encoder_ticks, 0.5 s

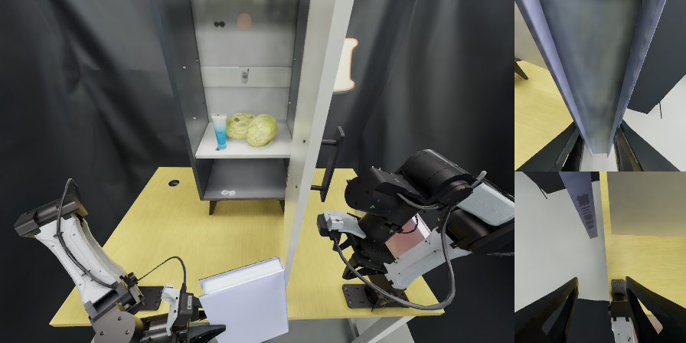R joints 95 67 95 -94 -5 11, -34 -199 306, -13 39 -91, 99 -5 -16, 66. L joints -132 68 26 29 -53 -22, -109 77 202, 21 -97 -14, -95 -23 19, 36. Camera -250 -5 723, 79 -1 -61, -1 -100 0
3127,2814,3130,977,1986,2175,66,544,2822,2342,2378,1442,1802,36

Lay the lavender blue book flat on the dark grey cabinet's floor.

2905,2782,3094,999,2007,2144,66,508,2817,2248,2430,1275,1600,0
